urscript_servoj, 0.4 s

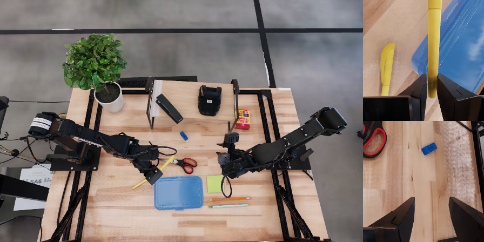R joints 24 78 43 -33 43 5, 4 -160 131, 53 52 -67, 80 -3 60, 32. L joints -8 88 49 -23 15 -56, -99 124 86, -32 -40 -86, -63 -59 51, 8. Camera -291 14 1051, 42 -1 -91, -1 -100 1
servoj([0.4122, 1.3642, 0.7577, -0.5735, 0.7587, 0.0899]) # right
rq_move(153) # right
servoj([-0.1372, 1.5322, 0.8509, -0.4047, 0.2571, -0.9855]) # left
rq_move(230) # left

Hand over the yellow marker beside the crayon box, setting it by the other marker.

servoj([0.3358, 1.2770, 0.7390, -0.6649, 0.6758, 0.2184]) # right
servoj([-0.1845, 1.5250, 0.8532, -0.5184, 0.1935, -0.9570]) # left
rq_move(255) # left
